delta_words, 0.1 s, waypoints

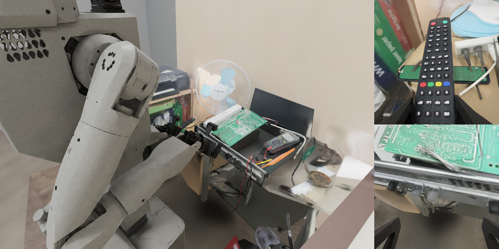R 117 558 679, 50 63 59, 75 2 -66, 89. L -61 721 1082, 44 42 79, 82 18 -55, 44. Camera 638, 0 54 84, 100 0 0

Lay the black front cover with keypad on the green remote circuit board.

R left 2 down 2 near 1 L right 3 down 24 away 11 tipaway 1 ccw 1 close 44
